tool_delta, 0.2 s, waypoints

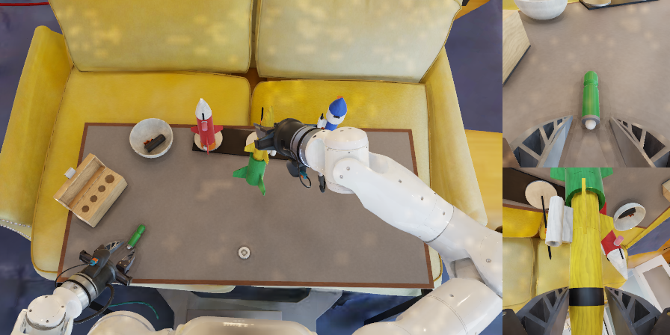R 51 925 520, -46 65 60, -88 -25 -39, 30. L -312 1229 311, 39 57 72, 88 1 -48, 35. Camera 1459, 2 91 41, 100 -2 0

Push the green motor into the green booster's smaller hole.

R500500500500500500470 L499500508500499500501
